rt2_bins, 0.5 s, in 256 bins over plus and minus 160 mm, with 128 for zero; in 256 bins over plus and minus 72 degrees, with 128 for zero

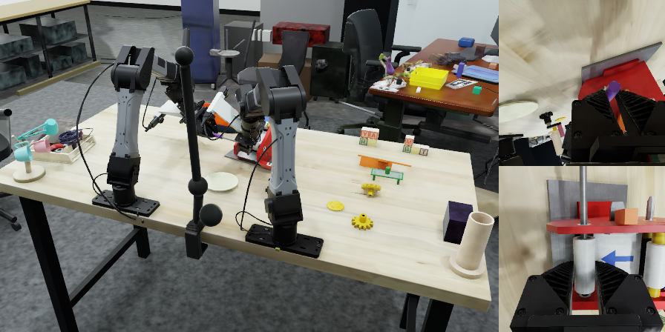R 375 -11 72, 59 22 -78, 81 -15 57, 26. L 404 152 77, 17 -61 -77, 92 -18 34, 14. Camera -879 -484 740, 81 31 -49, 36 -93 0

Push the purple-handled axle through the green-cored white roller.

0 128 128 128 128 128 128 191 126 118 128 128 128 128 255
